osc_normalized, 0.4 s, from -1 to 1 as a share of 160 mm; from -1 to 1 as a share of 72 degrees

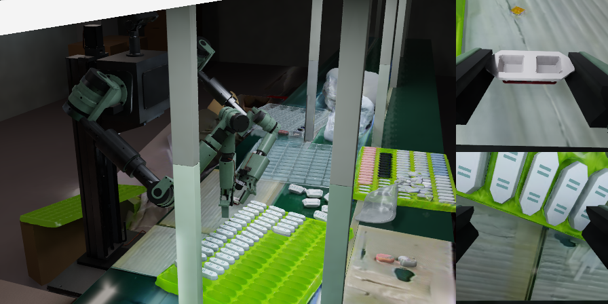R 419 -255 83, 0 0 -100, 18 -98 0, 73. L 370 -41 26, -26 -71 -65, -94 35 0, 54. Camera 938 -1677 846, -32 88 -34, 94 34 0

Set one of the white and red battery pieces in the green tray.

[0.000, 0.000, 0.000, 0.000, 0.000, 0.000, -1.00, 0.003, 0.003, -0.003, -0.005, 0.002, -0.001, -0.99]
